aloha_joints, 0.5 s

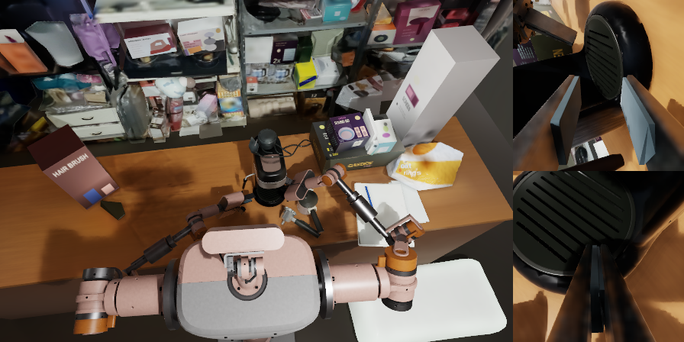R joints 137 -61 -134 -88 63 72 -19, 504 -168 56, 32 50 -80, 84 -54 0, 0. L joints -97 -79 148 -105 -13 34 99, 460 -13 75, 45 -79 -42, -9 42 -90, 27. Camera -150 -23 1301, 52 -2 -85, -6 -100 -1
[-1.693, -1.387, 2.584, -1.829, -0.227, 0.589, 1.728, 0.35, 2.388, -1.070, -2.337, -1.543, 1.091, 1.249, -0.328, 0.00]

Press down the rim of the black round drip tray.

[-1.693, -1.423, 2.559, -1.789, -0.256, 0.579, 1.785, 0.29, 2.391, -1.099, -2.356, -1.521, 1.065, 1.243, -0.321, 0.00]
